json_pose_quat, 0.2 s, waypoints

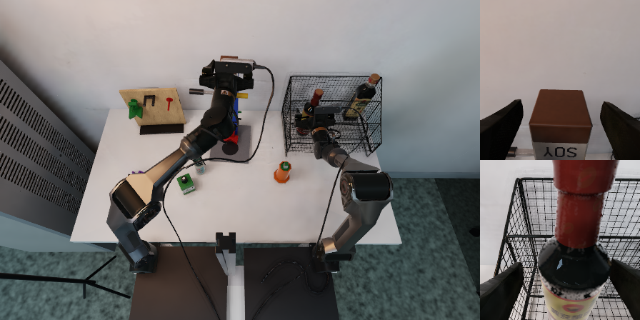R 499 -283 183, 94 2 -35, 3 -100 3, 91. L 456 20 441, 99 -7 -15, -7 -100 -1, 80. Camera -110 0 965, 46 -2 -89, 0 -100 2
{"right": {"position": [0.499, -0.283, 0.183], "rotation": [0.004, 0.820, 0.023, 0.572], "gripper": 0.091}, "left": {"position": [0.456, 0.020, 0.441], "rotation": [0.018, 0.757, -0.032, 0.653], "gripper": 0.080}}

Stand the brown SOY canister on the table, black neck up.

{"right": {"rotation": [0.004, 0.820, 0.024, 0.572]}, "left": {"position": [0.460, 0.020, 0.436], "rotation": [0.018, 0.760, -0.031, 0.649], "gripper": 0.039}}
